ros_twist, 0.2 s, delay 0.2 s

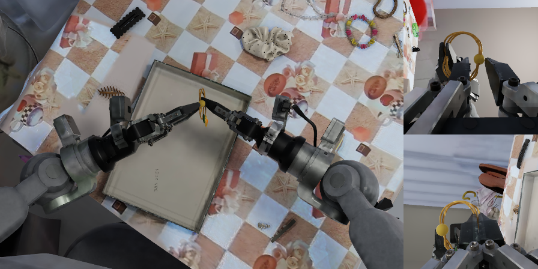R 386 -3 153, 32 94 -6, 19 -13 -97, 4. L 364 7 183, 61 -77 17, -14 10 98, 19. Camera 145 -57 1107, 19 4 -98, 23 -97 0

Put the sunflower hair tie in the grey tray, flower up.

right_twist: {linear: {x: 0.012, y: -0.020, z: -0.028}, angular: {x: -0.54, y: -0.06, z: -0.07}}
right_gripper: {position: 0.000}
left_twist: {linear: {x: -0.021, y: 0.090, z: -0.046}, angular: {x: 0.63, y: 0.08, z: 0.04}}
left_gripper: {position: 0.020}
